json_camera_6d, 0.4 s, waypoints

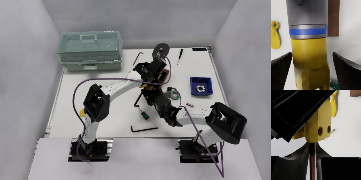R 50 6 914, -34 -68 65, 27 59 76, 10. L 87 -61 953, 21 -16 97, 86 49 -10, 81. Camera 946, -2 -50 -87
{"right": {"position": [0.050, 0.006, 0.914], "rotation": [0.901, -0.434, 0.015, 0.270, 0.586, 0.764], "gripper": 0.010}, "left": {"position": [0.087, -0.061, 0.953], "rotation": [0.461, -0.855, -0.239, 0.863, 0.494, -0.102], "gripper": 0.081}}

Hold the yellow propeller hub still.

{"right": {"position": [0.049, 0.006, 0.914], "rotation": [0.901, -0.434, 0.015, 0.270, 0.587, 0.764], "gripper": 0.000}, "left": {"position": [0.091, -0.068, 0.954], "rotation": [0.440, -0.861, -0.255, 0.873, 0.477, -0.101], "gripper": 0.081}}
